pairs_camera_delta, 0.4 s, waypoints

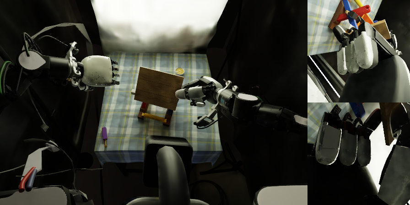R 89 -37 695, -91 -40 8, -22 31 -92, 14, tips 45 92 66, 45 52 70, 24 75 6, 38 73 -9, 50 73 -26. L -187 -64 701, 1 59 81, 98 -17 11, 47, tips 36 -109 74, 38 -36 77, 23 -73 11, 38 -73 -4, 48 -73 -18. Camera 755, 1 -50 -86

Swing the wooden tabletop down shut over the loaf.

R: position x=+0 y=-10 z=+6 rotation rx=-7.8 ry=-2.9 rz=+1.9 grip=-2 thumb thumb_x=+0 thumb_y=-1 thumb_z=+0 index index_x=+0 index_y=+0 index_z=+0 | L: position x=+1 y=+0 z=+0 rotation rx=-0.4 ry=-0.2 rz=+0.4 grip=+6 thumb thumb_x=+0 thumb_y=+1 thumb_z=+0 index index_x=+0 index_y=-1 index_z=+0 middle middle_x=+0 middle_y=+0 middle_z=+0
